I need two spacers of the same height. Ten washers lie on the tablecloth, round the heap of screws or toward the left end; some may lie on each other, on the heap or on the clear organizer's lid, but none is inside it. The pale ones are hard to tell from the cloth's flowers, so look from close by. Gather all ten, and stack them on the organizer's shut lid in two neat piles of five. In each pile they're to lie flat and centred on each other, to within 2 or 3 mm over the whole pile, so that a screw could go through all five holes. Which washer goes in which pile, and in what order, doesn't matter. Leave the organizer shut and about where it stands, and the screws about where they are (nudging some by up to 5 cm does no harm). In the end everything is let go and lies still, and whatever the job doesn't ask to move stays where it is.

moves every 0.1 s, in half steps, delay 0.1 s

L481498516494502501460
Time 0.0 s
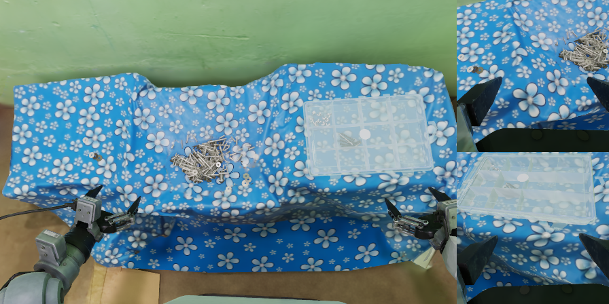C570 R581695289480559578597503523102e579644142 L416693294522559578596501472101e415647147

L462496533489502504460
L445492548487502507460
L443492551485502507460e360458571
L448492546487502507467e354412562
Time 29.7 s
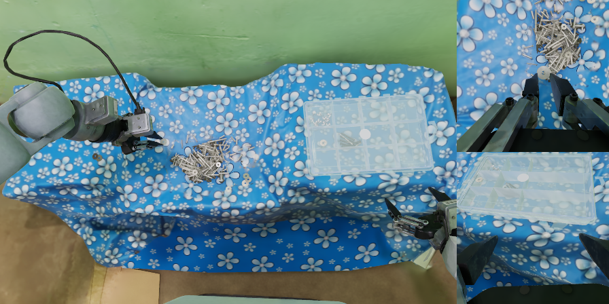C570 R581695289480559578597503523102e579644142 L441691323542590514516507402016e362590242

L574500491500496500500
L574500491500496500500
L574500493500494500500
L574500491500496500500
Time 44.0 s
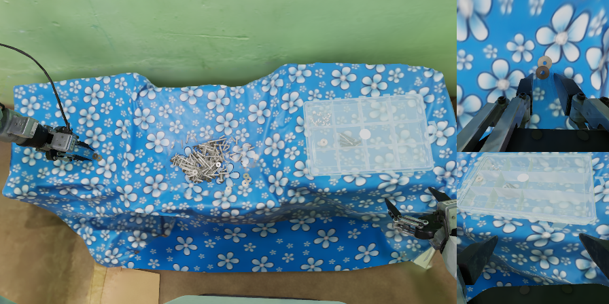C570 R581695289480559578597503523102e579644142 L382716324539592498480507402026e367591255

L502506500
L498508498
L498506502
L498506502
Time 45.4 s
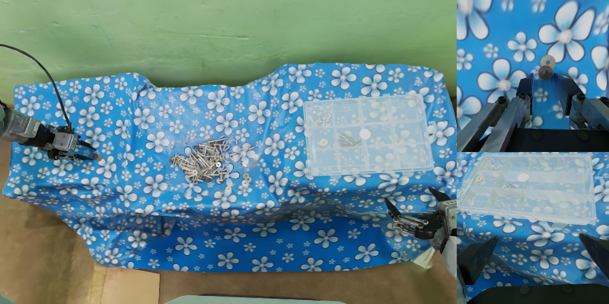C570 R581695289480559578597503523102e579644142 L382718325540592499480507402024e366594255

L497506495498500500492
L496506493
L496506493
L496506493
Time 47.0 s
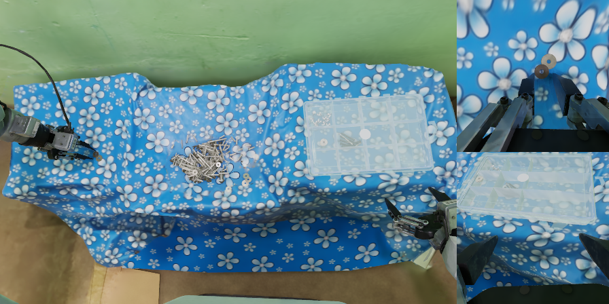C570 R581695289480559578597503523102e579644142 L381717324540592498480506402024e366594254

L495486503
L498494502e496506491
Le496506491
hold
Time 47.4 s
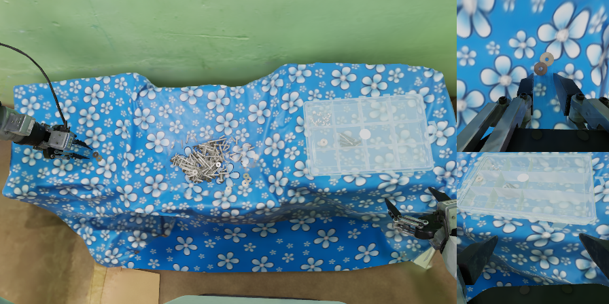C570 R581695289480559578597503523102e579644142 L380715324540592498480506402025e366594253

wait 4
L504504499
L508506500
L513506501
L513506501500502500500
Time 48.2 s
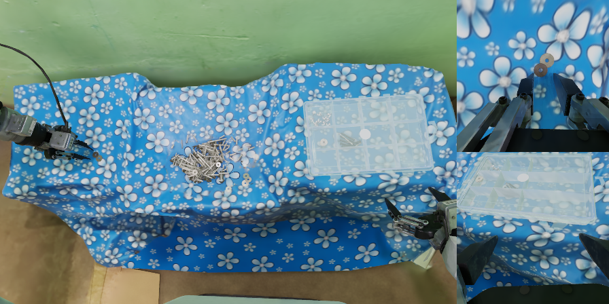C570 R581695289480559578597503523102e579644142 L381716324540592498481506402025e366595253

L513506501
L510504500
L504504501e497510495
L502506502e497512495
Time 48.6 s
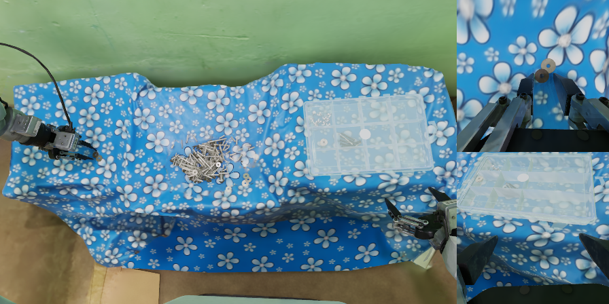C570 R581695289480559578597503523102e579644142 L383717324540592497480506402025e366595254

L500506502
L497506503
L500500500
L500500500
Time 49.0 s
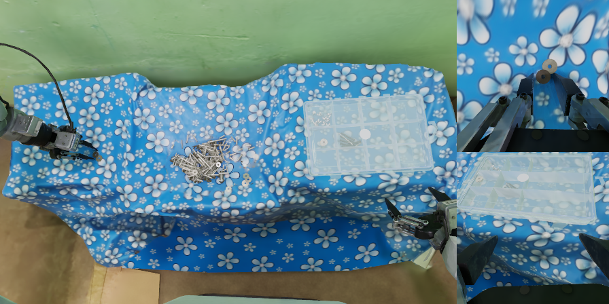C570 R581695289480559578597503523102e579644142 L383718325540592498479506402025e366596253

hold
hold
L498504500
L496506501
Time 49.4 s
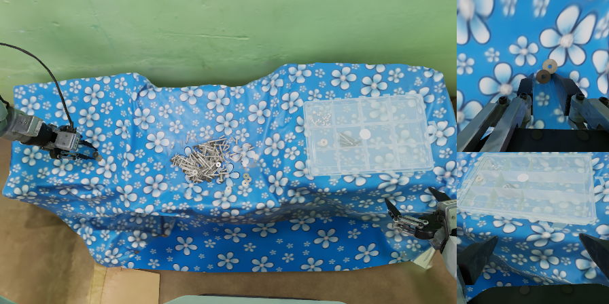C570 R581695289480559578597503523102e579644142 L383718325540592498480506402025e366596253

L498506500500500500488
L498506500500500500488
L497506497498500500492
L497506495
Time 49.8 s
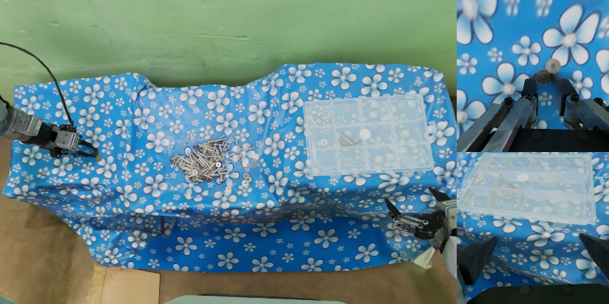C570 R581695289480559578597503523102e579644142 L383718325540591498479507402017e366597254

L497506495
L497506495
L497506495500500500506
L497506495
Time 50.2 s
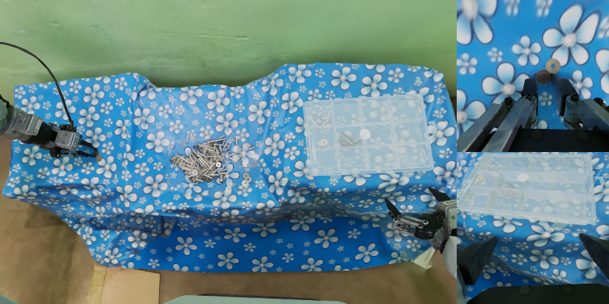C570 R581695289480559578597503523102e579644142 L383718325540591498479507402017e366597254

L497506495
L497506495
L497506495
L497506495
L497506495
L497506495
L496492493
L496478493
L516458499500496500500
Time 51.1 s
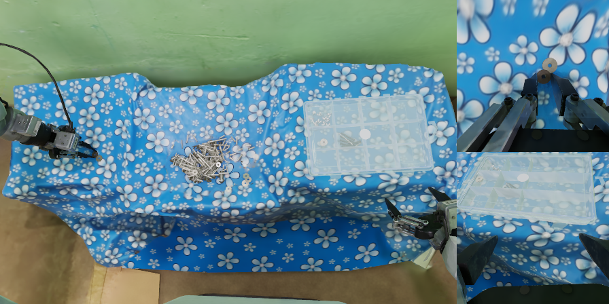C570 R581695289480559578597503523102e579644142 L382717324540592497479506402017e365596253

L535446503500494500500
L558430502502492498500
L568420502503490497500
L582422503503490497500
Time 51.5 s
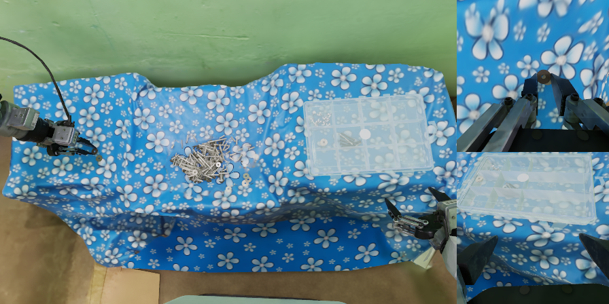C570 R581695289480559578597503523102e579644142 L389706324539592499486505401017e363594245

L593430503503490497500
L590450499503492497500
L581466497502494498500
L571476497500496500500
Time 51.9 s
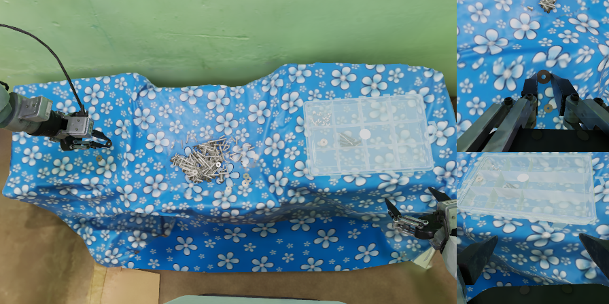C570 R581695289480559578597503523102e579644142 L405694324540592504495506400017e360594237

L573484499502494500500
L577490498502494500500
L574494494502494498500
L575496496502494498500
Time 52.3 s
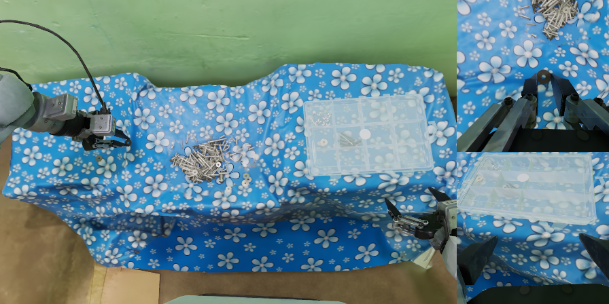C570 R581695289480559578597503523102e579644142 L419692324540592507501507400017e361593238

L576500492500494498500
L574500493500496500500
L572500493500494500500
L574500493500494500500
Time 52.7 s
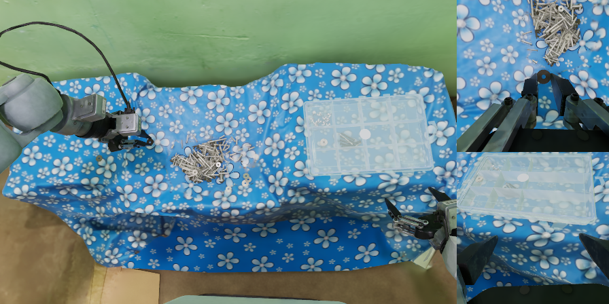C570 R581695289480559578597503523102e579644142 L433692323540591510507508401017e362591242

L572500493500494500500
L572500493500494498500
L574500493500494498500
L572500491500494500500
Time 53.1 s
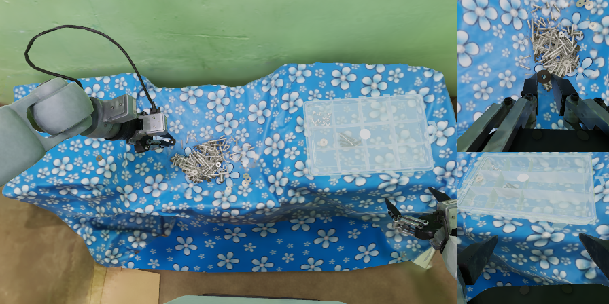C570 R581695289480559578597503523102e579644142 L448692323539591512513508401017e365589249

L572500491500494500500
L574500493500494500500
L572500493500494500500
L572500493500496498500
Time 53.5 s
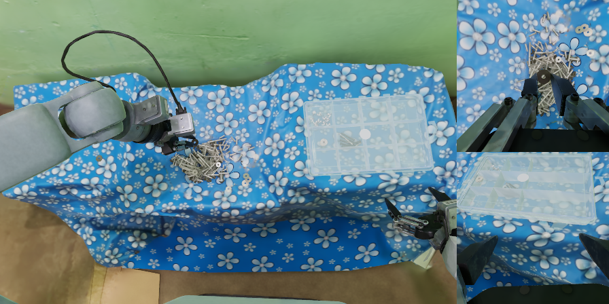C570 R581695289480559578597503523102e579644142 L462692322538591515519508402017e369587258

L574500493500494498500e543470556
L570500493500494500500e549462559
L566502494500496502500
L569502496500492500500
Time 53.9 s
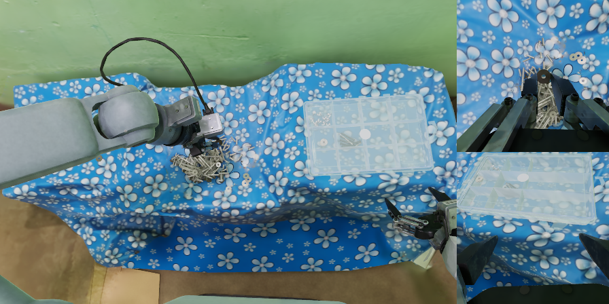C570 R581695289480559578597503523102e579644142 L477692321538591517524508403017e378582269

L570500493500494500500e556476554
L572500493500494500500e565466554
L569500498502494502500
L567500496502494500500
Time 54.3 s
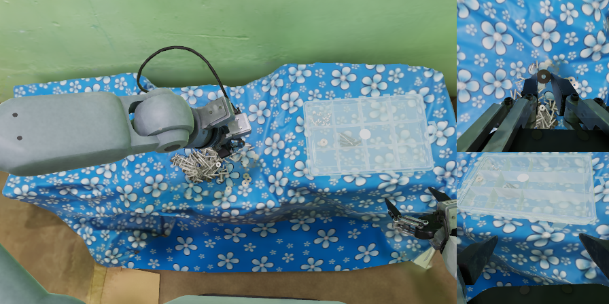C570 R581695289480559578597503523102e579644142 L491692321537591519531508405017e389578279

L571500495500494498500e571476544
L573500497500492500500e585464543
L564498503502492502500
L567498500502494500500
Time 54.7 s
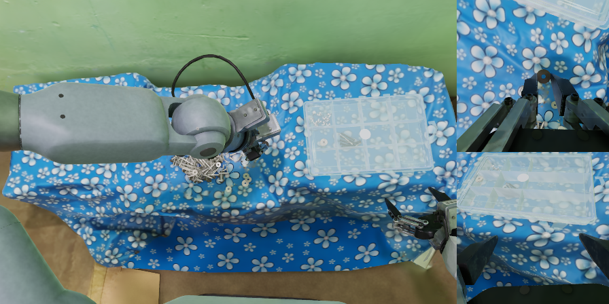C570 R581695289480559578597503523102e579644142 L505692320536591522536508407017e404575288

L573500499502492500500e586476531
L573500499500494498500e591470526
L562504503502494500500
L555506507502492500500
